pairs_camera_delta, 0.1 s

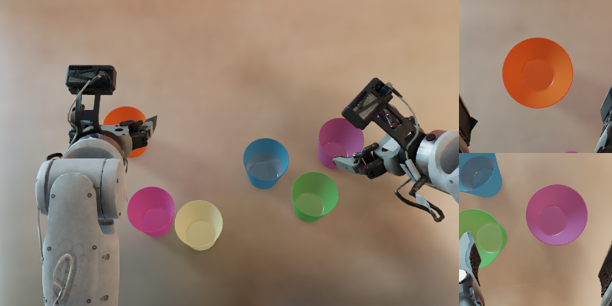R 202 -23 901, -52 -19 83, 68 -68 27, 103. L -185 -54 944, 0 -41 91, 100 -1 0, 109. Camera 994, 0 -36 -93

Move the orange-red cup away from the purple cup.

R: position x=+0 y=+5 z=-2 rotation rx=+0.1 ry=-0.2 rz=+0.0 grip=+2 | L: position x=+3 y=+1 z=+18 rotation rx=-0.1 ry=+0.1 rz=+0.1 grip=-2
